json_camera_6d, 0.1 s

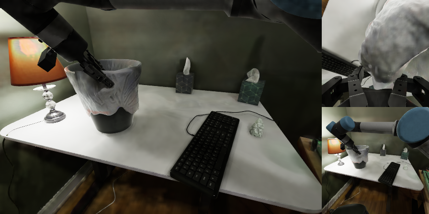R -175 -92 491, 47 52 72, -42 -58 69, 50. Camera 389, 0 -90 -44
{"arm": {"position": [-0.175, -0.092, 0.491], "rotation": [-0.777, 0.628, 0.054, -0.423, -0.583, 0.694], "gripper": 0.050}}

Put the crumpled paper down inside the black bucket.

{"arm": {"position": [-0.181, -0.099, 0.481], "rotation": [-0.780, 0.624, 0.052, -0.422, -0.585, 0.693], "gripper": 0.050}}
